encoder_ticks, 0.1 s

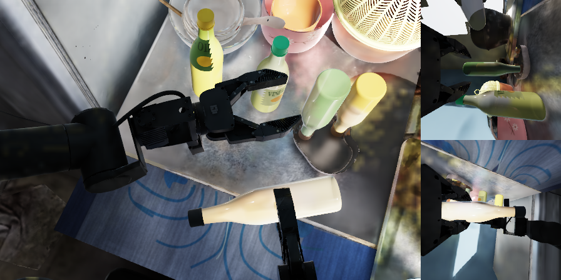R joints -12 -56 90 -127 61 59 -21, 333 -80 170, 89 45 -10, 4 15 99, 48. L joints -37 39 -76 -87 -134 26 5, 494 -43 201, 56 -83 1, 83 56 0, 73. Camera 156 -22 850, 32 12 -94, 36 -93 0
1911,1405,3068,603,2743,2714,1806,48,1624,2494,1187,1059,523,2340,2106,73

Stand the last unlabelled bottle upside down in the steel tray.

1876,1405,3101,640,2873,2770,1906,4,1623,2496,1190,1061,525,2344,2109,73
